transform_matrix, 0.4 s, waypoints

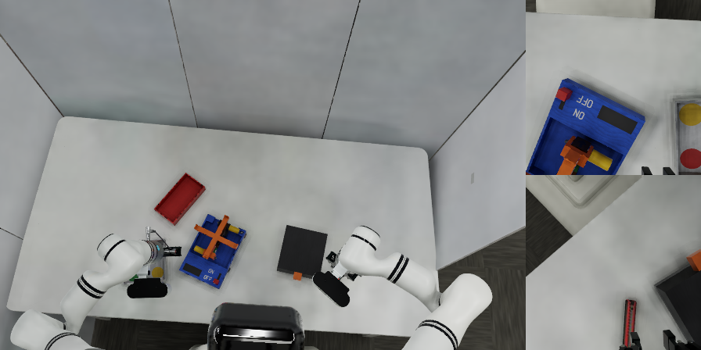R 284 -218 87, 4 -2 -100, 62 78 1, 30. L 306 237 92, 23 -13 -96, -4 99 -14, 17. Camera 53 -22 1323, 37 2 -93, 6 -100 0
right matrix: -0.784 0.620 0.042 0.284 0.620 0.785 -0.020 -0.218 -0.045 0.011 -0.999 0.087; gripper: 0.030
left matrix: -0.972 -0.043 0.232 0.306 -0.074 0.989 -0.127 0.237 -0.224 -0.141 -0.964 0.092; gripper: 0.017

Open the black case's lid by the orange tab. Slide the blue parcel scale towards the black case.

right matrix: -0.966 0.197 0.167 0.262 0.196 0.980 -0.025 -0.115 -0.169 0.008 -0.986 0.106; gripper: 0.036
left matrix: -0.877 0.358 0.322 0.342 0.333 0.934 -0.130 0.194 -0.347 -0.006 -0.938 0.092; gripper: 0.018
